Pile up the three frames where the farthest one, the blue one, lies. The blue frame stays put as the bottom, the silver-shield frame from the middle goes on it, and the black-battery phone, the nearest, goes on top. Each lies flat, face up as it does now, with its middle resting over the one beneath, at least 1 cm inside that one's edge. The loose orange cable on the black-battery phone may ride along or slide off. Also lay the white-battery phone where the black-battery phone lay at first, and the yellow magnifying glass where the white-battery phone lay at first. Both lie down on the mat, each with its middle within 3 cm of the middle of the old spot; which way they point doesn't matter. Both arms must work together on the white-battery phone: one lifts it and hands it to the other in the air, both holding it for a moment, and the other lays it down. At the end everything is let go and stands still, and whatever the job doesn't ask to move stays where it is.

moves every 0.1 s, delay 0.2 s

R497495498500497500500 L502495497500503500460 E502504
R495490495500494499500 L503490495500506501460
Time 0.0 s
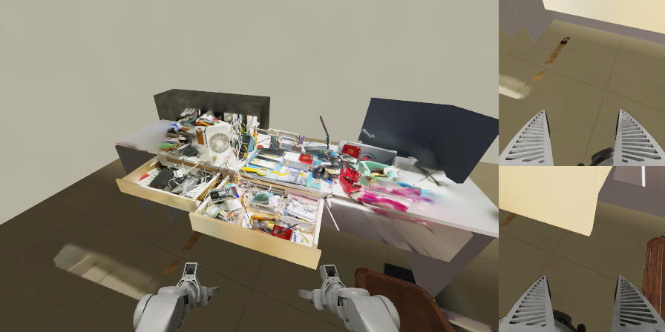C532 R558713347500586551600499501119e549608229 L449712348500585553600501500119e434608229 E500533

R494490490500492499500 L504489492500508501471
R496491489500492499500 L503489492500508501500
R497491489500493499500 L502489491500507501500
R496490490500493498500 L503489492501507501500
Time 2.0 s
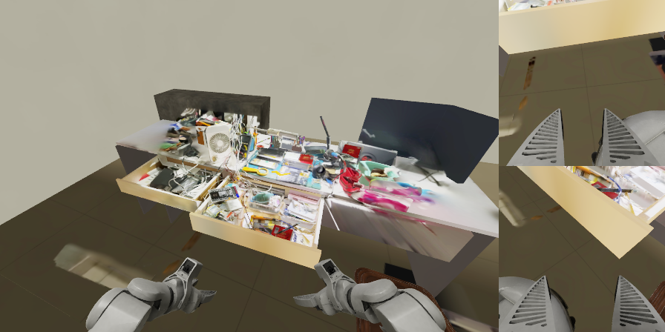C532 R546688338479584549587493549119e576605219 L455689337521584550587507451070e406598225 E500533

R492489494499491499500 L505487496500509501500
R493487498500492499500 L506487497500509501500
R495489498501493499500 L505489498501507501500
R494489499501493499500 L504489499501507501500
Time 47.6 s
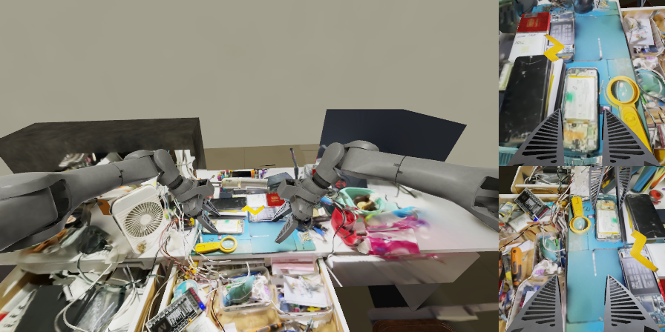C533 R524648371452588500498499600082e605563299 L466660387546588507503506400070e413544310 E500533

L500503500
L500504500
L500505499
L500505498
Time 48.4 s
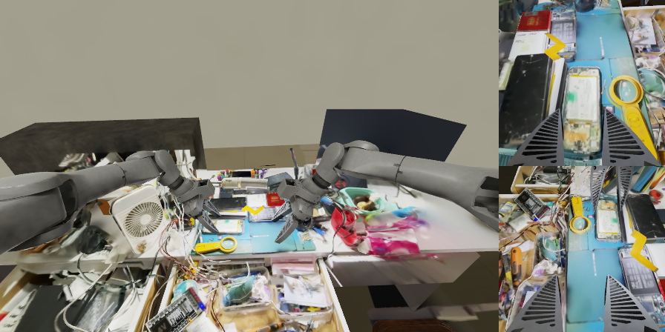C533 R524648371452588500498499600082e605563299 L466663387546588506503505400071e416545311 E500533

L500502503
L500502501
L500503500
L500504499
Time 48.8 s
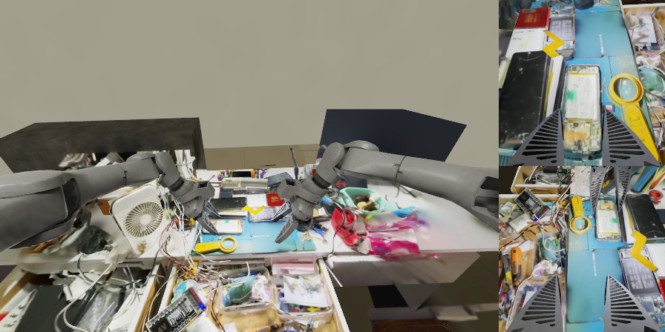C533 R524648371452588500498499600082e605563299 L466663388546588506503505400071e417544312 E500533

L500504499
L500504499
L500503499
L500503499
L500502499
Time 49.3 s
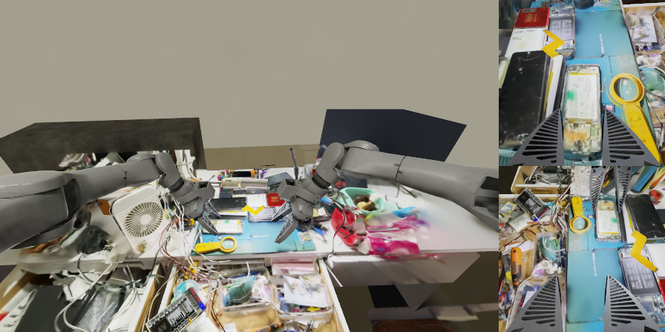C533 R524648371452588500498499600082e605563299 L466664387546588506503505400071e417545312 E500533

L500502499
L499502500
hold
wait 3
L500500500499500500485
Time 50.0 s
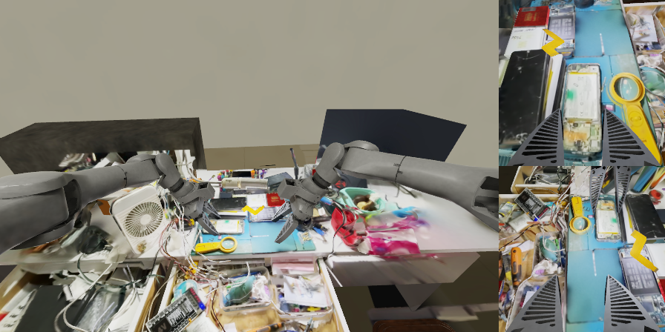C533 R524648371452588500498499600082e605563299 L466664387546588506503505400071e417545312 E500533

L500500500499500500485
L500500502501500500491
L500500502501500501491
L499500501500500501491
L499495500
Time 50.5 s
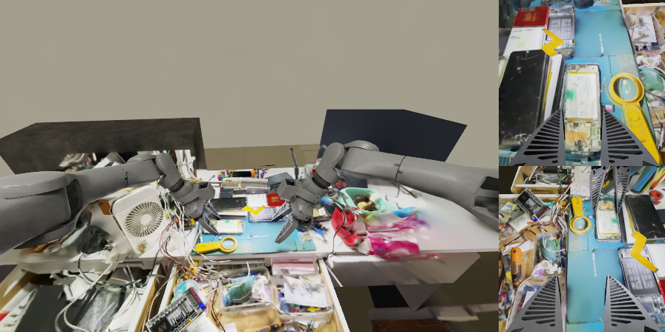C533 R524648371452588500498499600082e605563299 L466664387547588506503505400065e418545312 E500533

L499489500
L499486497
L499486494502500500490
L500487493
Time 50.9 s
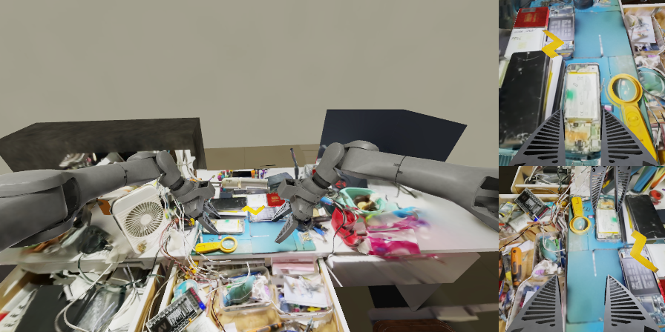C533 R524648371452588500498499600082e605563299 L466662387546589505503504400065e416544311 E500533

L499488493
L499487494502499499490
L500487494
L499491496
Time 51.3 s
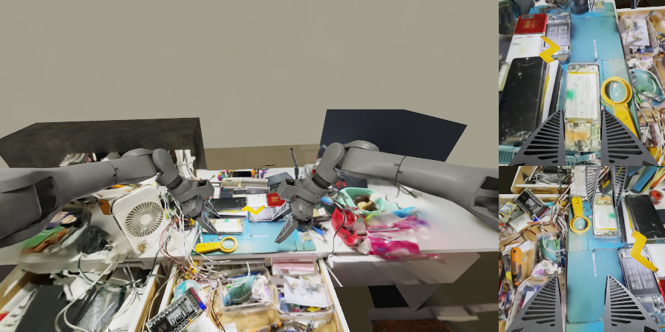C533 R524648371452588500498499600082e605563299 L466658384546589507503506400065e410541308 E500533

L500494501
L501496502
L501497502
L501497502
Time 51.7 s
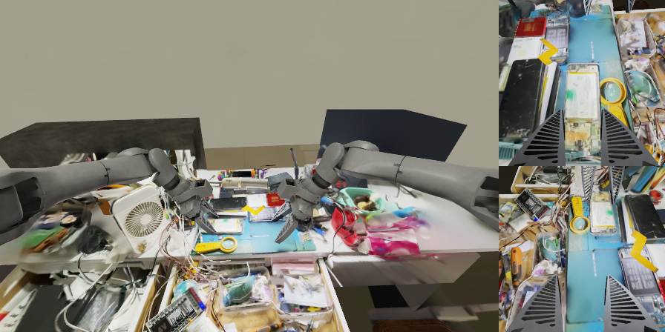C533 R524648371452588500498499600082e605563299 L466656382546588508504507400065e406539306 E500533

L501497503
L501497502
L501498501
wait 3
L508500500e502500501
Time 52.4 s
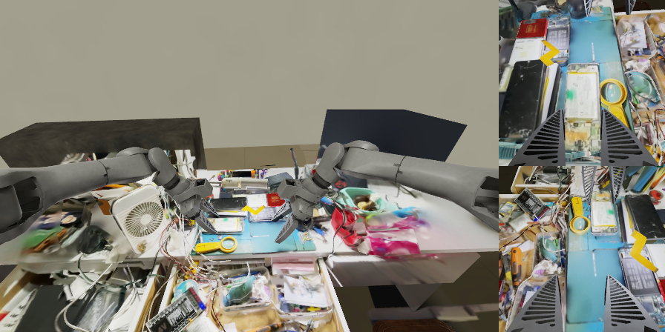C533 R524648371452588500498499600082e605563299 L466656382546588508504507400065e406539306 E500533

L527500499e506502504
L551500495499499499490e511505508
L569502486e516507510
L576504476498500499490e519509511
L574502470e520509511
